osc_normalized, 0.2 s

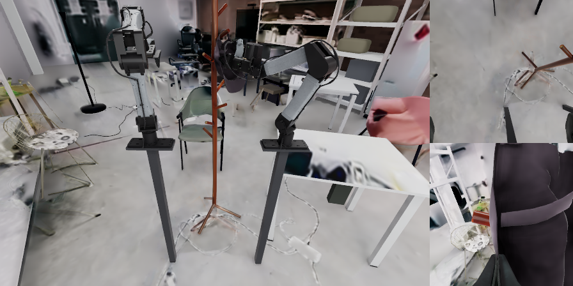R 286 -15 1337, 67 74 10, 73 -63 -25, 2. L 281 353 1307, 46 0 -89, -2 -100 -1, 98. Camera -796 14 1518, 85 0 -53, 0 -100 1

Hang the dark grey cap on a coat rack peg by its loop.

[-0.004, 0.000, 0.001, 0.000, 0.000, 0.000, 1.00, 0.000, 0.000, 0.000, 0.000, 0.000, 0.000, -1.00]
